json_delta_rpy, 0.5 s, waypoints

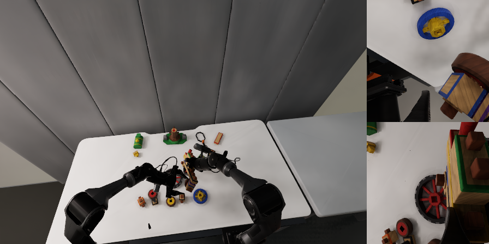R 350 -108 157, 38 43 -82, -17 -83 -52, 31. L 241 -55 173, -8 -71 -70, 93 -31 20, 67. Camera -75 -47 1007, 65 -4 -76, -9 -100 -3

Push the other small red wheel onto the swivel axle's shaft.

{"right": {"rotation": {"roll": 0.1, "pitch": 0.0, "yaw": 0.0}, "grip": 0.00}, "left": {"position": {"x": -0.2, "y": 0.2, "z": -0.4}, "rotation": {"roll": 0.1, "pitch": 0.2, "yaw": 0.2}, "grip": 0.26}}
